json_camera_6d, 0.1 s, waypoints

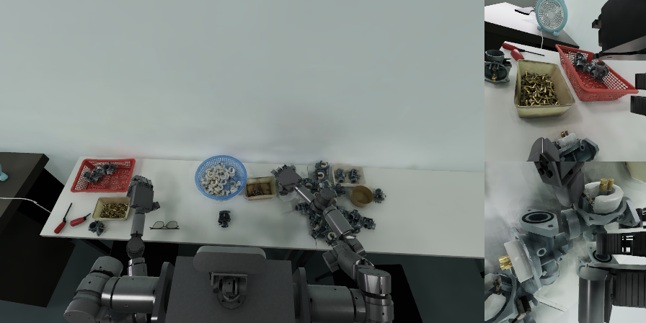R 233 122 1445, 12 42 90, 14 89 -43, 38, tips -59 -71 133, -83 -140 146, -38 -118 125, -6 -90 64. L -525 180 1283, -60 40 69, -35 -91 22, 108, tips -60 56 144, -85 177 130, -65 205 125, -11 105 33. Camera 1284, 0 -57 -82
{"right": {"position": [0.233, 0.122, 1.445], "rotation": [0.983, -0.178, -0.047, 0.141, 0.892, -0.429], "gripper": 0.038, "thumb": [-0.059, -0.071, 0.133], "index": [-0.083, -0.140, 0.146], "middle": [-0.038, -0.118, 0.125], "ring": [-0.006, -0.090, 0.064]}, "left": {"position": [-0.525, 0.180, 1.283], "rotation": [-0.716, 0.112, -0.689, -0.355, -0.908, 0.221], "gripper": 0.108, "thumb": [-0.060, 0.056, 0.144], "index": [-0.085, 0.177, 0.130], "middle": [-0.065, 0.205, 0.125], "ring": [-0.011, 0.105, 0.033]}}

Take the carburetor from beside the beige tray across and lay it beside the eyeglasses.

{"right": {"position": [0.233, 0.122, 1.445], "rotation": [0.983, -0.178, -0.045, 0.143, 0.895, -0.422], "gripper": 0.035, "thumb": [-0.059, -0.071, 0.133], "index": [-0.083, -0.139, 0.146], "middle": [-0.038, -0.118, 0.125], "ring": [-0.006, -0.090, 0.064]}, "left": {"position": [-0.525, 0.180, 1.283], "rotation": [-0.717, 0.106, -0.689, -0.353, -0.907, 0.228], "gripper": 0.111, "thumb": [-0.059, 0.057, 0.144], "index": [-0.085, 0.176, 0.130], "middle": [-0.064, 0.204, 0.126], "ring": [-0.011, 0.105, 0.032]}}
